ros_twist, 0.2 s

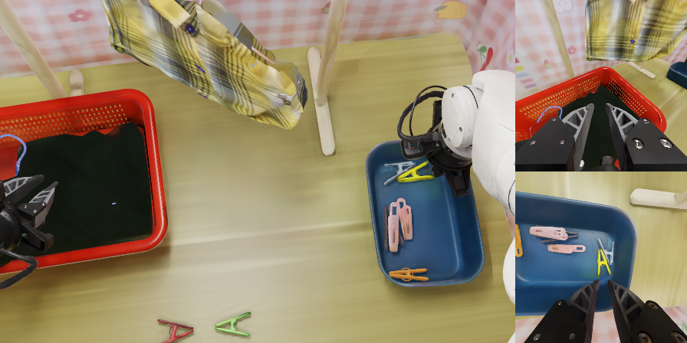R 541 -242 83, 11 4 -99, 93 34 12, 17. L 343 324 194, 79 -23 -58, -27 -96 2, 20. Camera 103 -35 1057, 35 7 -93, 20 -98 0

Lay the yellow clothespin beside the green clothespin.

right_twist: {linear: {x: -0.005, y: 0.002, z: -0.002}, angular: {x: 0.00, y: 0.00, z: 0.00}}
right_gripper: {position: 0.018}
left_twist: {linear: {x: 0.000, y: 0.000, z: 0.000}, angular: {x: 0.00, y: 0.00, z: 0.00}}
left_gripper: {position: 0.020}
